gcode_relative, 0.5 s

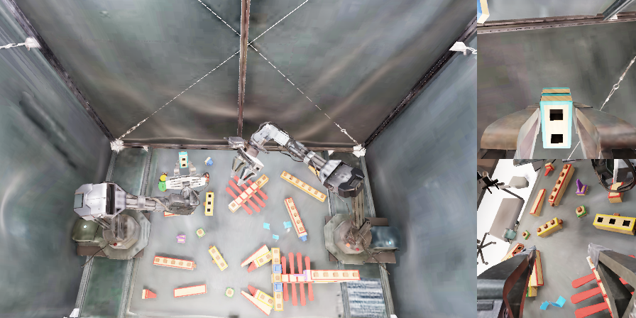R 172 12 243, -69 54 -48, 70 37 -61, 55. L 260 228 181, 91 26 -32, -21 96 17, 31. Camera -220 17 1235, 43 -1 -90, 2 -100 2

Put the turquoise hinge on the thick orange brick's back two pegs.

T1 G91 G1 X5.2 Y2.3 Z24.2 A9.4 B0.1 C2.6 S55.3
T2 G91 G1 X-18.7 Y-49.2 Z26.1 A-9.7 B-13.7 C-10.1 S0.0
